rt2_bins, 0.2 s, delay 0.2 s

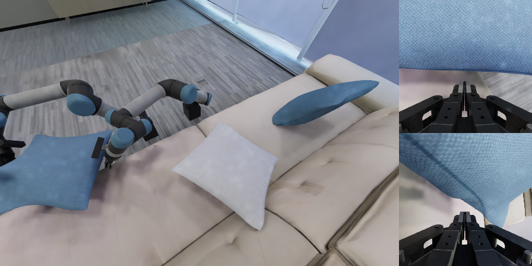R 290 -893 539, 93 19 -32, 35 -17 92, 1. L 453 -481 535, -27 -56 -78, -90 43 0, 1. Camera 932 -208 1243, -46 27 -85, 51 86 0

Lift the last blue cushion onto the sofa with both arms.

0 163 131 125 129 128 139 255 147 136 124 130 127 138 255
